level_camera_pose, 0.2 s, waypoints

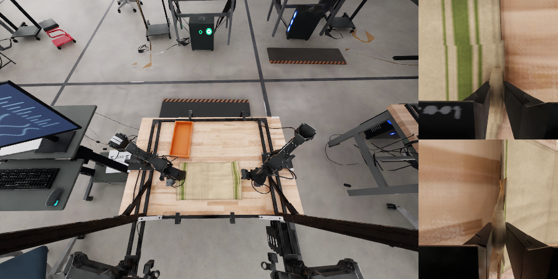R 221 963 155, -60 79 -13, -80 -60 -1, 12. L -248 1005 151, 16 96 -23, -99 16 -1, 12. Camera 1029, -1 91 42, 100 2 0
R555741289440579487420440499012 L438751288516596477401516499012

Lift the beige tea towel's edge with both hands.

R556742289439578486421438499005 L438751288516596477401516499005
